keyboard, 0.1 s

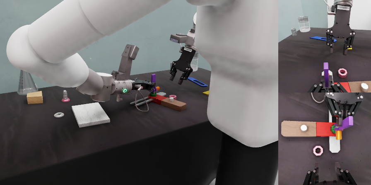R 155 291 972, -40 89 -21, -69 -15 71, 38. L 55 297 930, 69 19 70, 71 0 -70, 9. Camera 366, 0 34 94, 100 0 0

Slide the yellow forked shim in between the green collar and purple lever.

R> d18 f2 w4 i3 e1 l5 L> x9
